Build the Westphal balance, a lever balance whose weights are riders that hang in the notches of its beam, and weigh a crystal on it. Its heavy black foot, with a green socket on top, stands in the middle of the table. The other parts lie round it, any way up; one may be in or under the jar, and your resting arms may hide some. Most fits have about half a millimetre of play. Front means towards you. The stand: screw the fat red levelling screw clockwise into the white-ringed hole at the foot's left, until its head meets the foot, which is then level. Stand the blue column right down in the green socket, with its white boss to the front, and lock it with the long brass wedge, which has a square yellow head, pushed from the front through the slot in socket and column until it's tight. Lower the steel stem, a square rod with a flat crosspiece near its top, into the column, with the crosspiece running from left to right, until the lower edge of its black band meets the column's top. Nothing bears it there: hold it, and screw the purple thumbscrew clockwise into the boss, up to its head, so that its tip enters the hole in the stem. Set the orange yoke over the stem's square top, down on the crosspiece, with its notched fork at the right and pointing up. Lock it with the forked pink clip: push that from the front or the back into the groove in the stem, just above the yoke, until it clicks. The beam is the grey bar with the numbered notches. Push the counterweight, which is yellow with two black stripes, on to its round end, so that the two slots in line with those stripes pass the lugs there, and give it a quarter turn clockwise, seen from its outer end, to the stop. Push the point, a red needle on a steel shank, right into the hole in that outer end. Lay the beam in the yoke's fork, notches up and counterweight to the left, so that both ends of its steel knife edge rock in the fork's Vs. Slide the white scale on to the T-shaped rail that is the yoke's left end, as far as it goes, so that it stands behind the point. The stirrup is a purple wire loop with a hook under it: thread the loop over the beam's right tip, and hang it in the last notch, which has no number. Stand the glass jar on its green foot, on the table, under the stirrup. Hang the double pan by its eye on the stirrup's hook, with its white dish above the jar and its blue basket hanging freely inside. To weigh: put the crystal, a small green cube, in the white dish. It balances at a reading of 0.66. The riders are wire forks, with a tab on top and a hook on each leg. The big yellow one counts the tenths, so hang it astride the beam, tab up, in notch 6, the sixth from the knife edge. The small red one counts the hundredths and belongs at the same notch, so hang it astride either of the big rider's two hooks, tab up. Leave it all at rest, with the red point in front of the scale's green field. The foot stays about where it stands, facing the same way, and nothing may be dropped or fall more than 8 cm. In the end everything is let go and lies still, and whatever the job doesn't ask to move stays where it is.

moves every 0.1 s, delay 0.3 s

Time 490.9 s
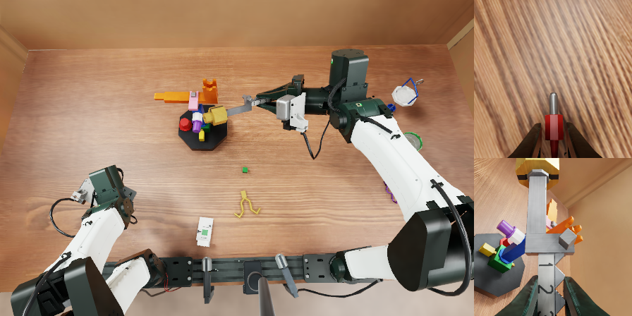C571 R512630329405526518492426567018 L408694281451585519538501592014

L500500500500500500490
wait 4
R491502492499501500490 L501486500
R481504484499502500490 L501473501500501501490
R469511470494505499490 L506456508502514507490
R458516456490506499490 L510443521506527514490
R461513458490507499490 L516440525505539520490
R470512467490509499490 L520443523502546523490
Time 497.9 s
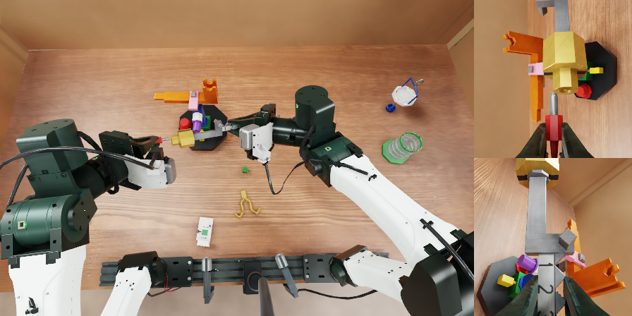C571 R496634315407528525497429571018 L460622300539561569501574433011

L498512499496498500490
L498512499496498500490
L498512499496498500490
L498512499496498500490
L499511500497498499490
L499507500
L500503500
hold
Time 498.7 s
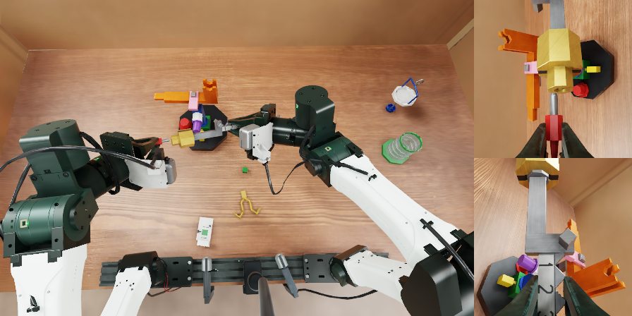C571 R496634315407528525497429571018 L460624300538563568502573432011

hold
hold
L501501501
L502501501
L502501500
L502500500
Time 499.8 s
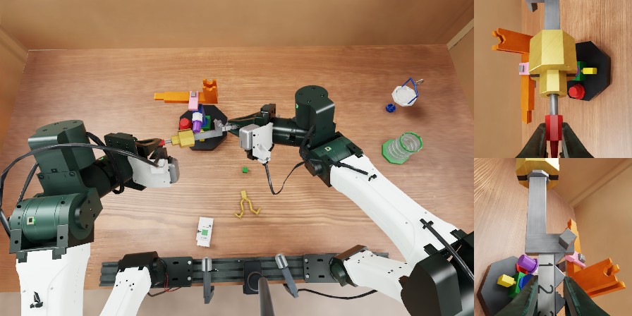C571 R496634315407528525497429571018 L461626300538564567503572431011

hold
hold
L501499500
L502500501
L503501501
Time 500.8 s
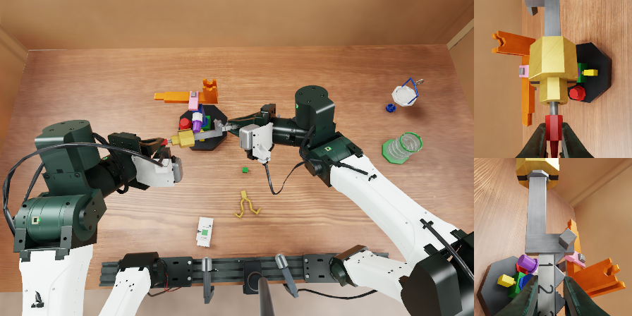C571 R496634315407528525497429571018 L462626301538563568503572431011

L506502502
L506502502
L505501500
L505501499499502498490
R500499498 L505500499499502497490
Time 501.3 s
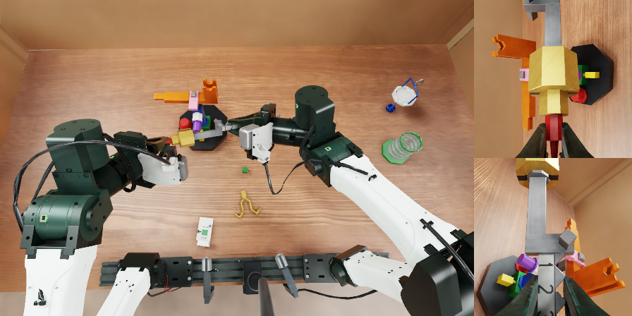C571 R496634315408529525498429571017 L464627302536563568503573431011

L505500499499503498490
L505500499499503498490
R500499498 L505500499499503498490
L505500499499503498490
L505500499499503498490
L505500499499503498490
L505499499500503498490
R499499499 L505499499500502498490
R499498499 L504499499
R499498499 L504499499
R499498499 L504499499500502498527
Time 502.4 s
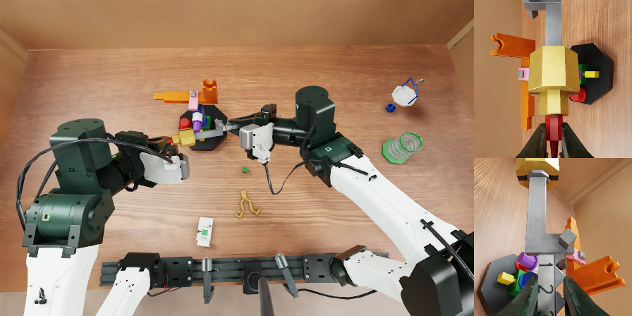C571 R497635315408529526498430571017 L464627302536564568503572431011

R499498499 L504499499500502498527
R499498499 L503499499500502499519
R500499502
R500500503 L497501501
R501500504 L496501501
R501500504 L496501502500498502500
R501500504 L495501502500498502500
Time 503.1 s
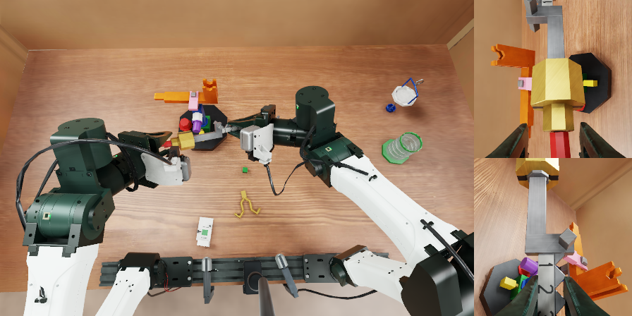C571 R496634314407528523496430571017 L466627302541563566503572430036

R501500504 L492496496500498502500
R501501504 L488490490501497503500
R501501504 L486482487502498503500
R501501504 L484473487506498503500
R501501505 L484470487507498503500
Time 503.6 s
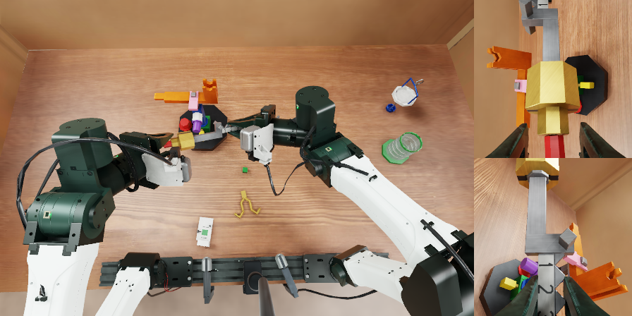C571 R496634313407528523496430571017 L467628300542564564503569428036

R501501505 L485472486506499503500
R501501504 L489478492506499503500
R501501504 L492484498506500504500
R501500504 L494489500505499504500
R501500504 L493490500504498504500
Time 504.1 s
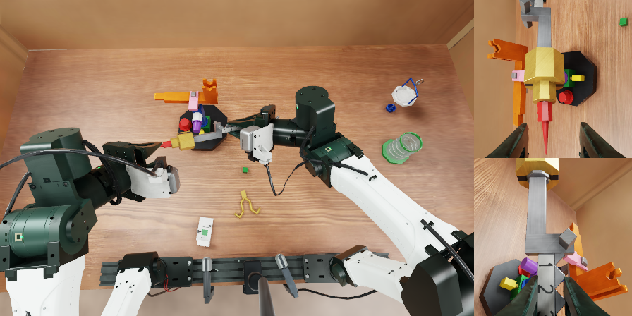C571 R496634313407528523496430571017 L463622294541565564505569427036

R501500504 L493491500504498504500
R501500504 L493490500504498503500
R501500504 L493491500503498503500
R501500504 L493491500503498503500
R500500503 L493491501504497504500
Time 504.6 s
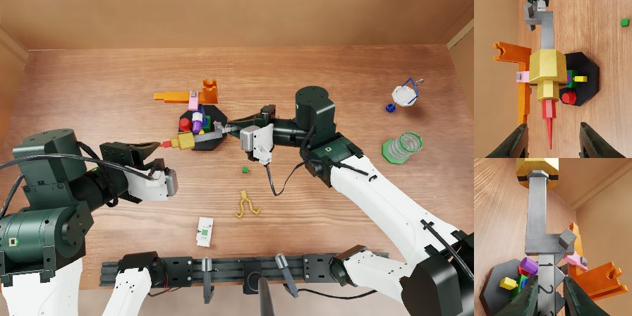C571 R496634314407528523496430571017 L463621293542564564504570428036

L493491501504497504500
L493491501503497504500
L493491501503497504500
L492491502504497504500
L492492501503497504500
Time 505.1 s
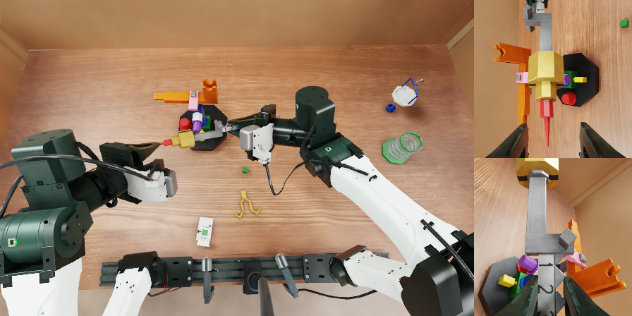C571 R496634314407528524497430571017 L463621293542564564504570428036

L493492501503497504500
L493492501503497504500
L493492501503497504500
L492492502503497504500
L492492502503497504500
L492492501503497504500
L493492501503497504500
L493492501503497504500
L493492501503497504500
L492492501503497504500
L492492501503497504500
L493494501503497503500
L493496501502497503500
L493497501502497503500
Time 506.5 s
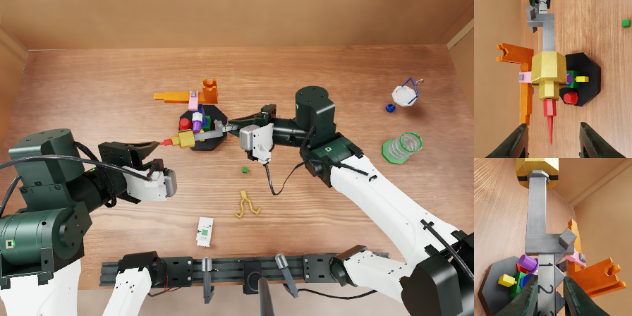C571 R496634314407528525497430571017 L463620293542563565503571429036

R497492513510505501490 L493497501502497503500
R495484525519511501490 L493497501502497503500
R493477541530520500490 L494497501502497503500
R493478553535527498490 L493497501502497503500
R494478562538533498490 L494497501502498503500
R497476568539536498490 L495497501501498503500
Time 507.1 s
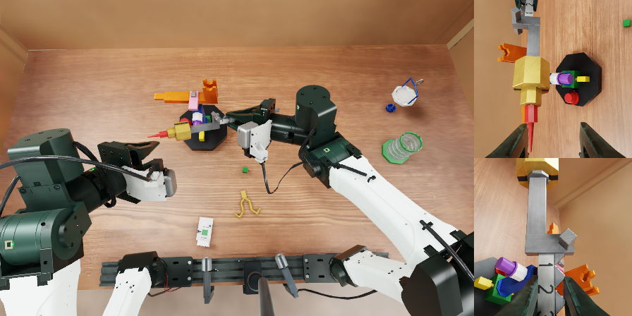C571 R494628318408520532503420559017 L462620293542563565503571429036

R503496556530532497490 L495497501501498503500
R508514543520526497490 L495497501501498502500
R510520527510518496490 L496497501501498502500
R509517516503512497490 L496497501
R508510508501509498490 L496497501
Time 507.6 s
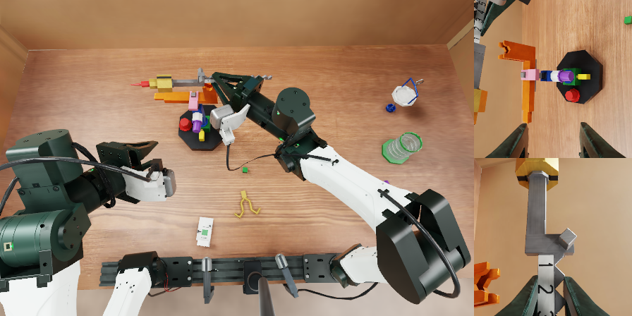C571 R488619337421493561516402510017 L462620293541563566503571430036

R507505505501507499490 L496497501
R507506504500506499490 L496497501
R507506504500505500490 L496497501
R507506504500505500490 L496497501
R507506504500505500490 L496497501
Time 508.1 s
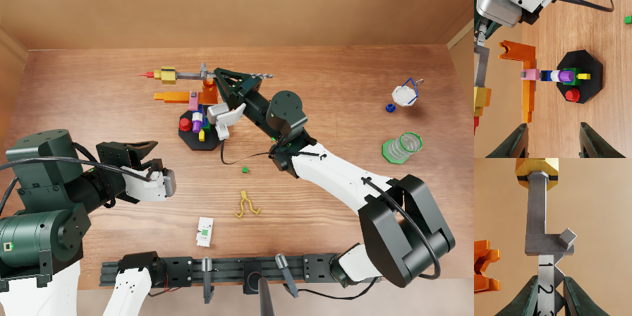C571 R489622341426491567514401503017 L462620293541563566503571430036

R507507504499505500490 L496497501
R507507504499505500490 L497497500
R507507504499505500490 L498499500
R507507504499505500490
R507507504499505500490
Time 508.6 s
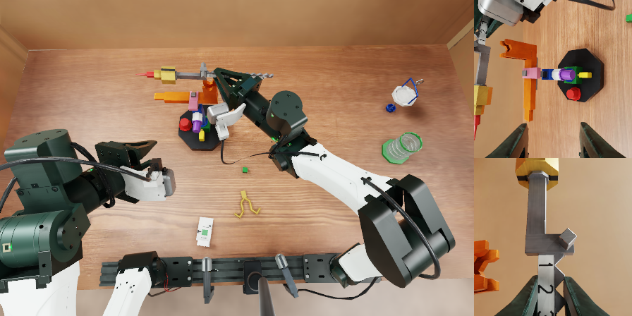C571 R489622341426491567514401502017 L461619293540563567503572430036

R507507504499505500490
R505508503499504499490
R503507501
R502506501
R501506500
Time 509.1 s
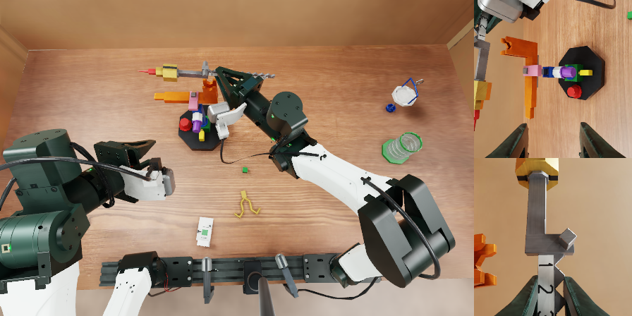C571 R490622342429490569515401501017 L461619294539563567503572430036

R501506500
R501506500
R501506499
R501506499
R501506500
R501505500
R500505500
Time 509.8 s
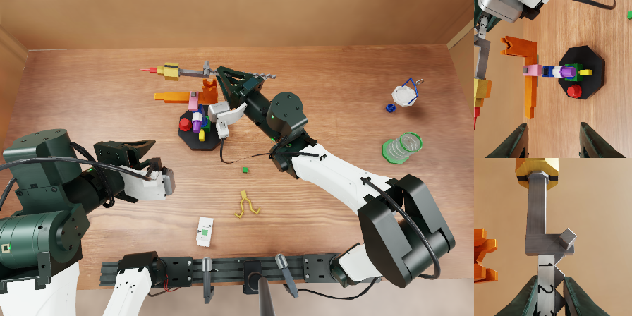C571 R490622342430491570515401501017 L461619294539563567503572430036

R500504500
R501504500
R501504500
R500505500
R500504499
R500507499499500500490
R500510499499501501490
R500513499
R500517500
R500519500
R500516500
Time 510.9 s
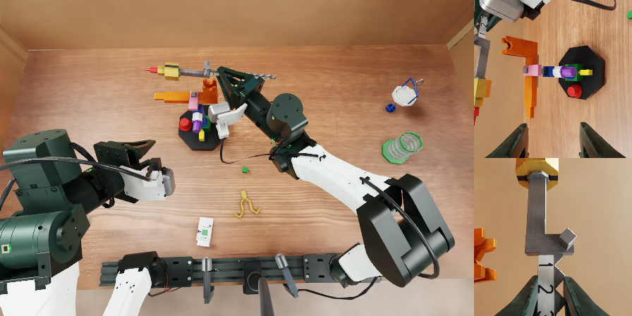C571 R490622342430489571516401500017 L461619294539563567503572430036

R500512500
R501508499
R501506499
R501506499
R500505499
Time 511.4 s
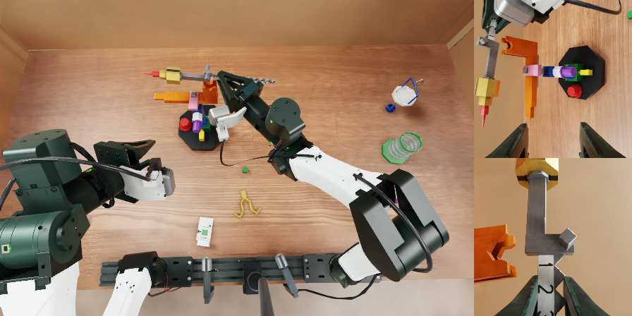C571 R490626342430490571515401501017 L461619294539563567503572430036

R500505499
R500505499
R500505499
R500505499
R500505499
R500503500
R500502500
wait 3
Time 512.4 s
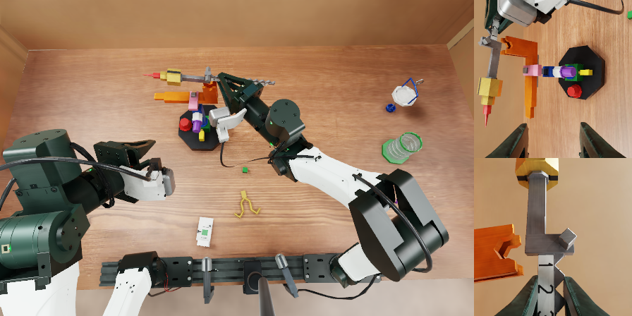C571 R490627342430491571515401502017 L461619294539563567503572430036

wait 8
R500501500
R500501499
R500502499500501501490
R500502500
R500502500
R500503500
R500502500
R500502500
hold
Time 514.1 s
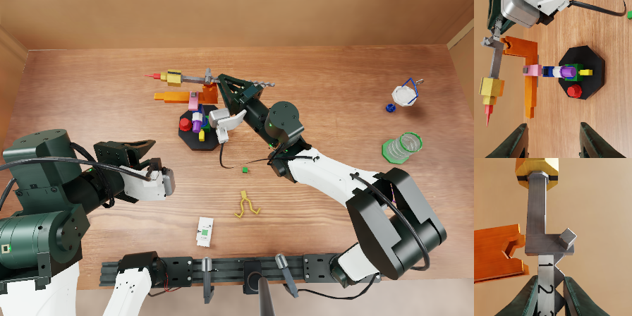C571 R491628342431490572516401502017 L461619294539563567503572430036

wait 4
R500501500500500499490
R500501500500500498490
R500502500500500497490
R500503500500500496490
R500503500500500495490
R500502500501500495490
R500500499502500495490
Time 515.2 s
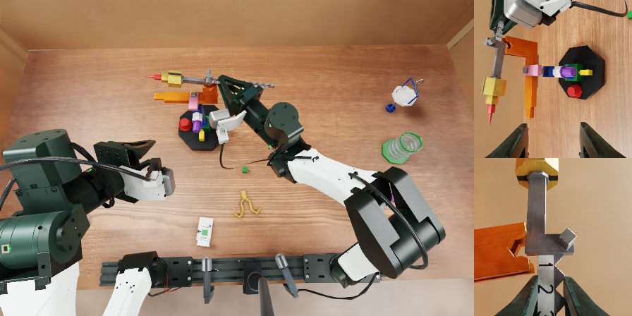C571 R491629342431491572516401503017 L461619294539563567503572430036

R501500499502500494490
R501501499502500493490
R501500499502499493490
R501497499503499493490
R501495499503499493490
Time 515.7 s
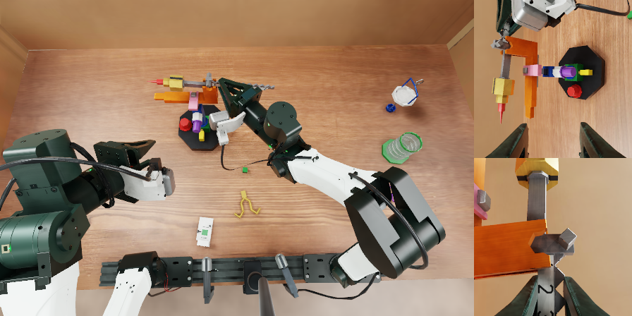C571 R490633342431496572510401505017 L461619294539563567503572430036

R501493498504499494490
R501491498504499494490
R501493498503499493490
R501495499503499493490
R500496499503499492490
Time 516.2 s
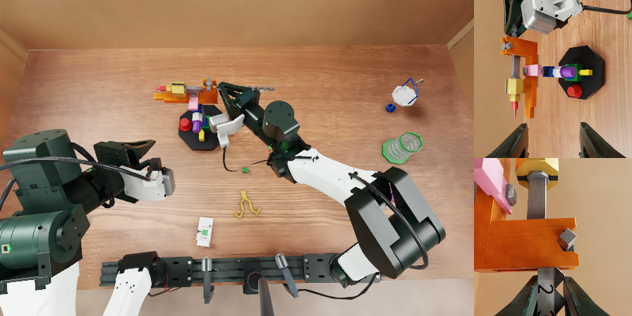C571 R491636342431502572502400505017 L461619294539563567503572430036

R500498499502498492490
R500499499502498493490
R500499499501498495490
R500499500501499496490
R500499500501499496490
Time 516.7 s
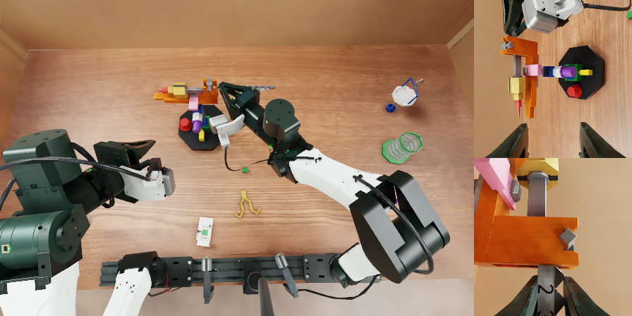C571 R491636342431505573496400503017 L461619294539563567503572430036

R500499500500499495490
R500498499500498495490
R500498499501498494490
R500498499501498494490
R500498499501499494490
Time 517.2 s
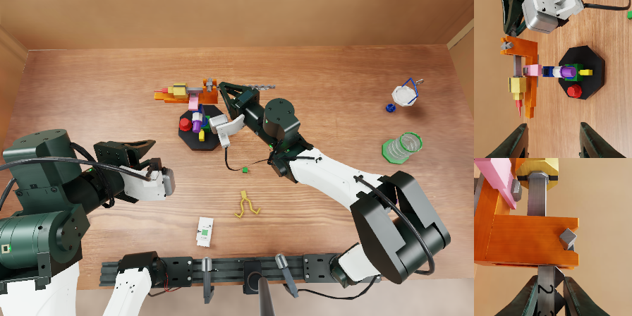C571 R491636342431506573495400503017 L461619294539563567503572430036

R500499499500499494490
R500498499500499494490
R500498499501499494490
R500499499501498495490
R500499499501498496490
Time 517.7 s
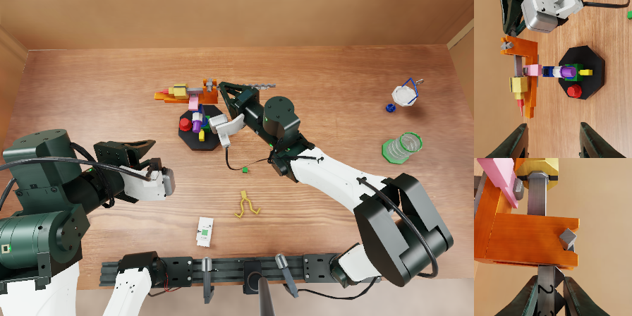C571 R491636342432508573491400503017 L461619294539563567503572430036

R500499499500499496490
R500499499500499496490
R500499499500499496490
R500499499501499496490
R500499499501499496490
R500499499501499496490
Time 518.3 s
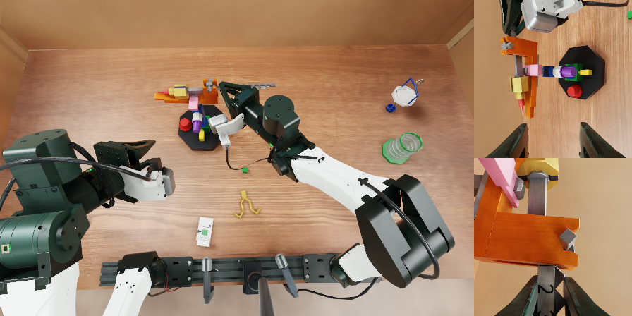C571 R491636342432509572490401503017 L461619294539563567503572430036

R500499499500499496490
R500499499500499496490
R500499499501499497490
R500499499501499497530
R500499499501499497530
R500499499501499497519
R500499499501499497500
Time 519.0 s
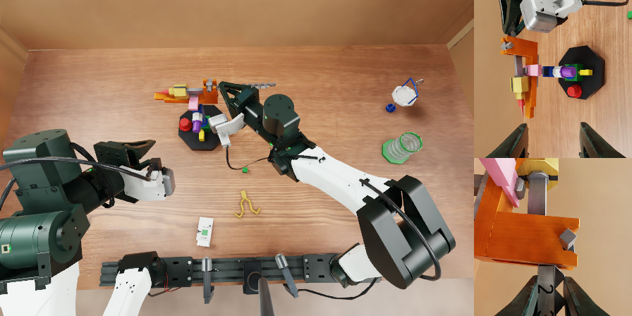C571 R491636342432510572489401503022 L461619294539563567503572430036

R500499499501499497500
R500499499501499497500
R500497499
R499496500
R499497500
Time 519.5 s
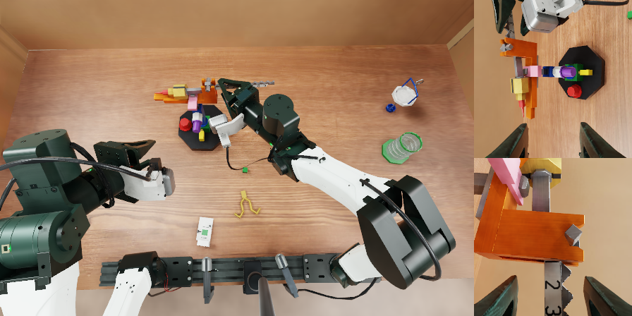C571 R491636342432511572488401504046 L461619294539563567503572430036

R500498500
R501498498
R503498497
R503499497
R502502498
R502506498
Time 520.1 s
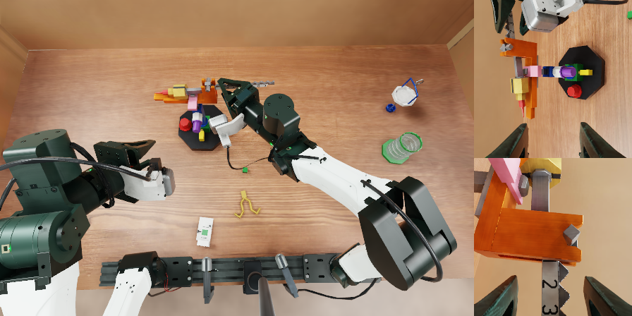C571 R491635341432511572487401502046 L461619294539563567503572430036

R502507499
R502507499
R502507499
R502507499
R502507499
R502507499
R502507499
R502506499
R501506499
R500504499
R500503499
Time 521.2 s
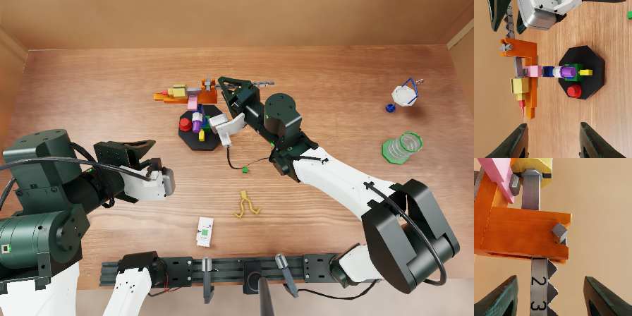C571 R491634341432510572487401501046 L461619294539563567503572430036

R501503499
R501503499
R500502499
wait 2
R505501494
R509500490
R510498488
R506497492
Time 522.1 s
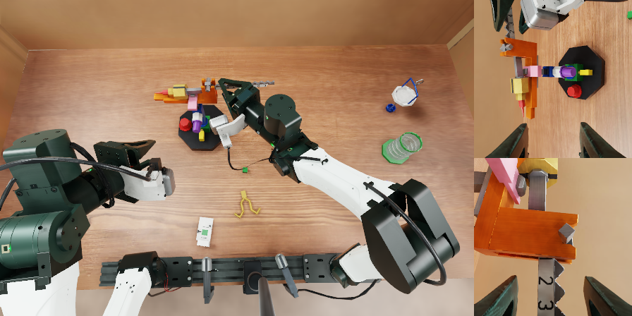C571 R492635341432511572486401502046 L461619294539563567503572430036

R506499494
R507502495
R508501495
R508499495
R509499495
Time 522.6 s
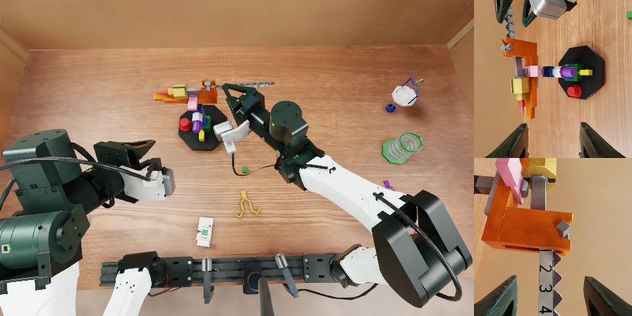C571 R494634336431511572486401502046 L461619294539563567503572430036

R508500496
R506501499
R504502501
R504503501
R503503501
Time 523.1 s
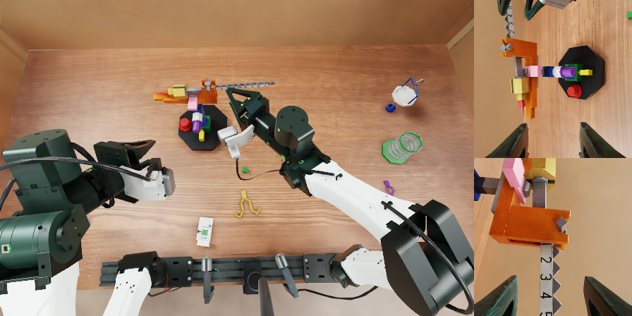C571 R496634334431510572487401502046 L461619294539563567503572430036

R503502502
R503501502
R503501502
R503501502
R503501502
R503501502
R502501501
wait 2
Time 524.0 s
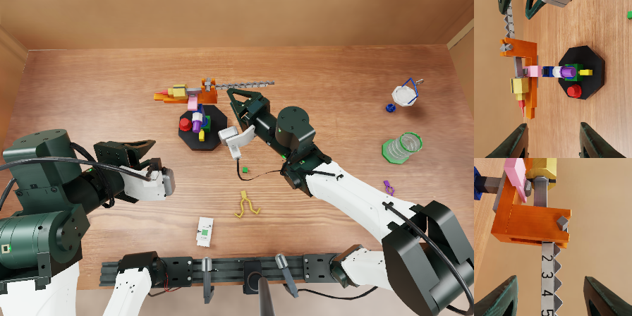C571 R497634334431511572487401502046 L461619294539563567503572430036

hold
R514499494495502501500 L502509497494493501526
R528497488491504503500 L505519494488485502526
R545495481486508507500 L506532490479473503513
R553495476482511511500 L501541488473462505500
R558507485476516515500 L496545490471453507500
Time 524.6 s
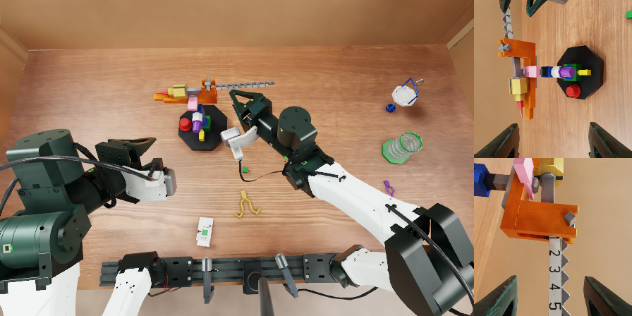C571 R500635333432515572485401506046 L462620293538565566503570429055

R559516496471520519500 L494546494471448508500
R557526509467524522500 L495544496472446509500
R555532514465526525500 L498539495475446509500
R554530514467528527500 L504535495478448508500
R553527513468529528500 L509530495481450507500
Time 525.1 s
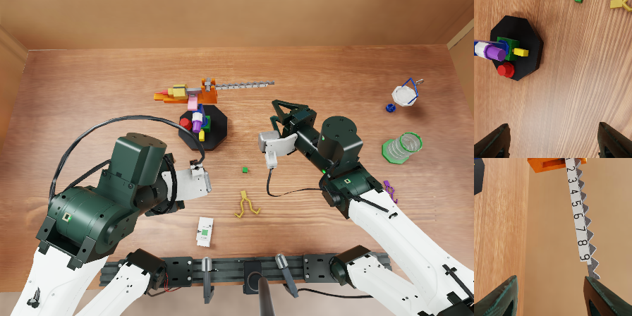C571 R525638327446530579501407536046 L468639285511591540525537411062

R552524510470531529500 L513531494480451506500
R551518509473532530500 L516533492478453506500
R549513505476533530500 L520534490477454505500
R548513502477534530500 L522535488476455505500
R545513497478535530500 L523536487475455505500
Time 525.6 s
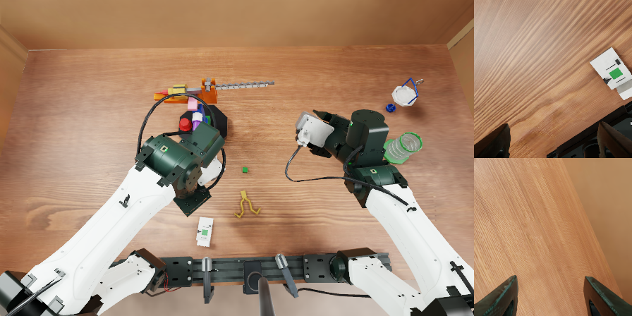C571 R550654328468555577545438564046 L470658279482598497570511430062

R544512495479536530500 L523537487474455505500
R537508496483533527500 L518535485482466503500
R531504498487529523500 L514534484490477501500
R517499502493519516500 L507520486495487501500
R507495507498510510500 L503510491496492501500
